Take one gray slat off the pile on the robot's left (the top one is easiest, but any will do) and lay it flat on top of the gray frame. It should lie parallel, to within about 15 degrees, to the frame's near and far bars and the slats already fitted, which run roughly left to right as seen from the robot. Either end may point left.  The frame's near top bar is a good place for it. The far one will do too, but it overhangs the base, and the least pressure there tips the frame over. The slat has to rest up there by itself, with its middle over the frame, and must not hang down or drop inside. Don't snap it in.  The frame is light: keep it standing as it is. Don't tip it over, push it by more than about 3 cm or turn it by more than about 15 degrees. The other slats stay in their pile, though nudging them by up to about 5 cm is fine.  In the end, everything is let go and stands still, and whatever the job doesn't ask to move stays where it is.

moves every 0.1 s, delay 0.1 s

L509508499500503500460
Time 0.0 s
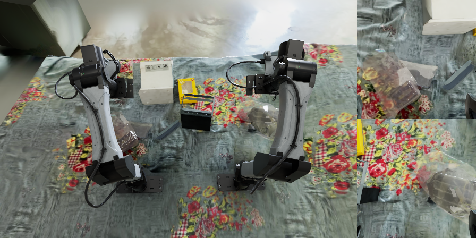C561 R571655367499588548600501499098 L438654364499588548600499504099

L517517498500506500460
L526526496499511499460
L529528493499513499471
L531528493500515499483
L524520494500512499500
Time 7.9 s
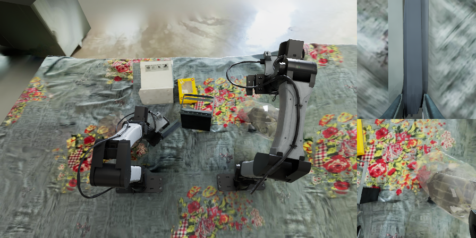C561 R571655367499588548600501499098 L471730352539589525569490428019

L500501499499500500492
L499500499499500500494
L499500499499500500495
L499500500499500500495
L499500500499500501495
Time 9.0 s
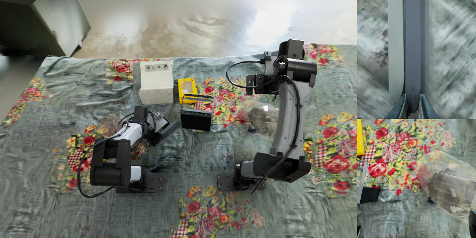C561 R571655367499588548600501499098 L471730352540589524569489428014

L488480514504500501500
L476471516504500501500
L466455520507504500500
L464443523509509499500
L471436524512518498500
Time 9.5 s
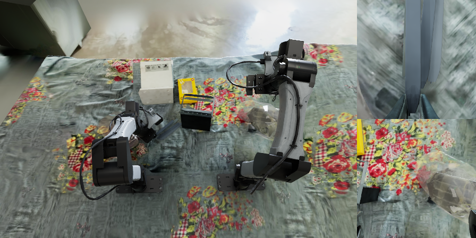C561 R571655367499588548600501499098 L463723353538590519571484432014

L478434524513525498500
L493437522513530497500
L503440522514531497500
L518448522513530497500
L528455521512529498500
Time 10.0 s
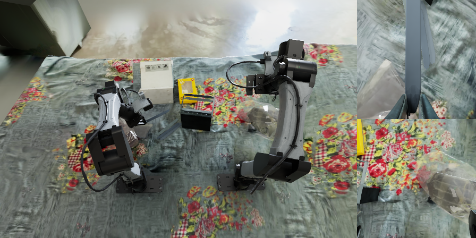C561 R571655367499588548600501499098 L456700359547588511549485414014

L538467519510528497500
L542475516508525497500
L533482512506518497500
L534486511506517497500
L538488512505517497500
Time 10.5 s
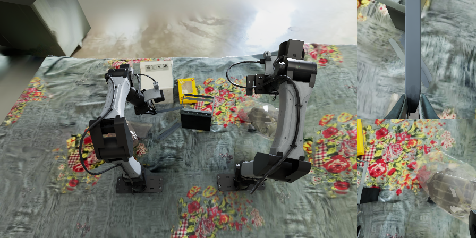C561 R571655367499588548600501499098 L470690365551586500518490402014

L536489510504516497500
L538492510504515496500
L539493510504515496500
L541494510504515496500
L529494508504511497500
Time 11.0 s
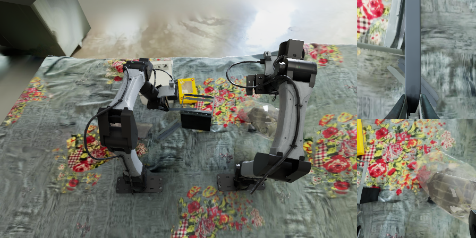C561 R571655367499588548600501499098 L484690368551585490496491401014

L524495507504507497500
L522496508504506497500
L524497508504505497500
L522497508504504497500
L519495507503503497500
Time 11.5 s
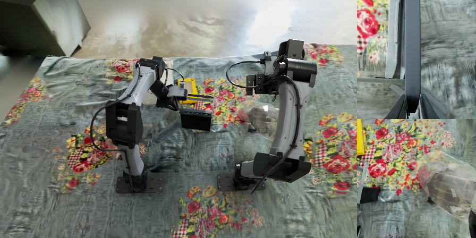C561 R571655367499588548600501499098 L493692369550585485485491401014

L515493507503502497500
L512495507503500497500
L511497506503500497500
L511499505502499497500
L511501503
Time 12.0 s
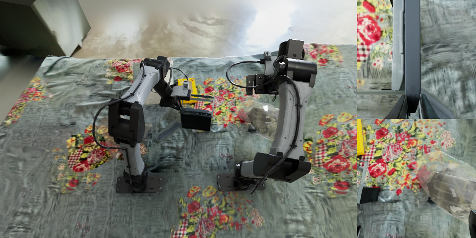C561 R571655367499588548600501499098 L496693371551585485483493402014

L510502501
L508502499
L507501497
L506500498
L505500498
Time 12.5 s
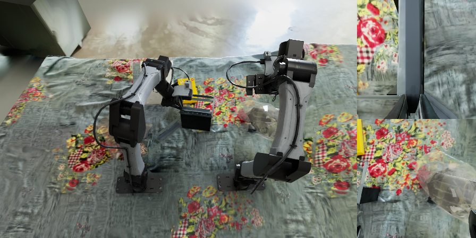C561 R571655367499588548600501499098 L497694372551585487483495402014

L505500498
L505500498
L505500498
L505500498
L505500498
L505500498
L503499499
L502499499
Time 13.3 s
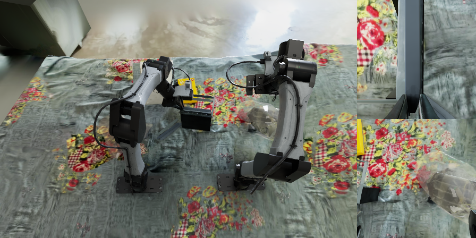C561 R571655367499588548600501499098 L499694372552584486483494402014

hold
hold
L501502500
L502505499501501500500
L503506499
L502505498501502500500
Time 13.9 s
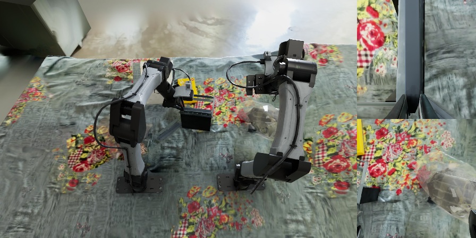C561 R571655367499588548600501499098 L499695372553584486483494402014

L501505499
L501504499
L500503500
L500501500
hold
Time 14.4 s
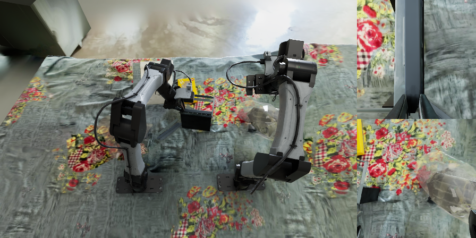C561 R571655367499588548600501499098 L500697371553584486482494402014

hold
hold
L500499500501501500531
L500499500500501500531
L500499500501501500517
hold
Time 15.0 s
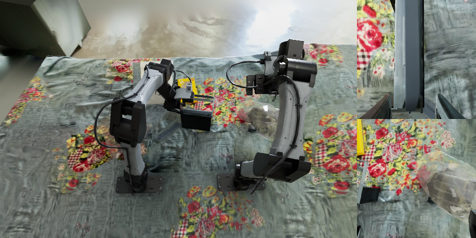C561 R571655367499588548600501499098 L500697371553584486482494402044

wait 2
L501495504502501499500
L502490508504501499500
L501474507504500499500
L499458507503500499500
L493450505502500499500
L487450505501500499500
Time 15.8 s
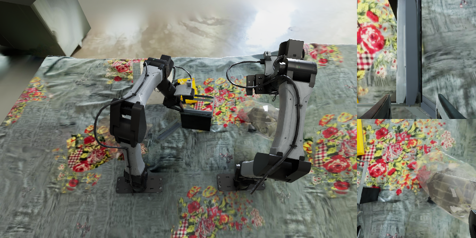C561 R571655367499588548600501499098 L500690371552584485482494402044

L489468506
L493484509503500499500
L497495506
L497496505
L497495504
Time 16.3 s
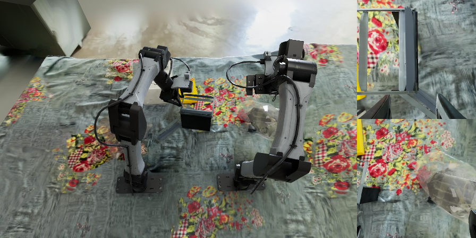C561 R571655367499588548600501499098 L498681371553584485481494402044

L497494504
L497494504
L497494504
L498494504
L497495504
L497496504
L497496504
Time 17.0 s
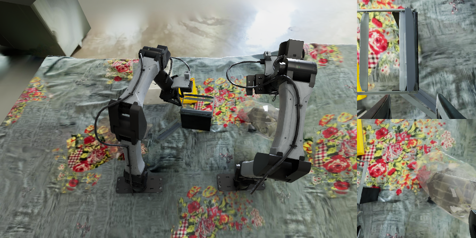C561 R571655367499588548600501499098 L498680371553584485481494402044

L498496503
L498497503
L498497503
L498497503
L498497503
L498497503
L498497503
L498497503
L498498502
hold
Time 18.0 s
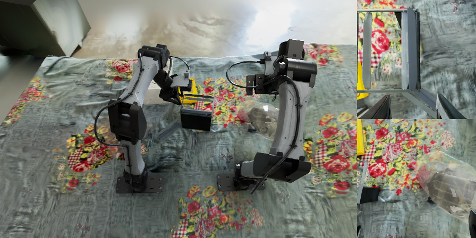C561 R571655367499588548600501499098 L497680372553584486481495402044

hold
hold
hold
hold
hold
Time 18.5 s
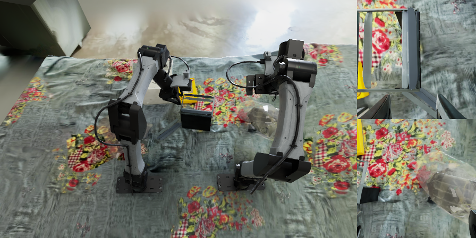C561 R571655367499588548600501499098 L497679372553584486481495402044

hold
hold
hold
hold
hold
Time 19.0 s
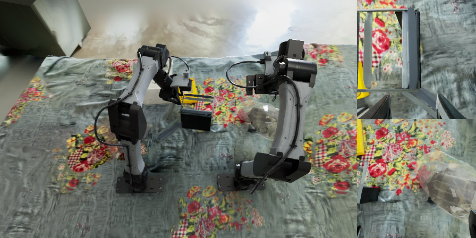C561 R571655367499588548600501499098 L497679372553584486481495402044

hold
hold
hold
hold
hold
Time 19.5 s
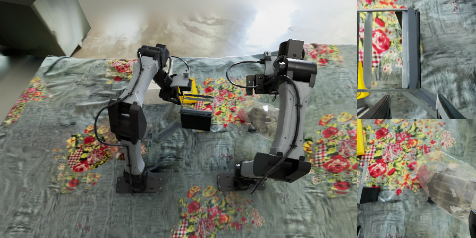C561 R571655367499588548600501499098 L497679372553584486481495402044

done
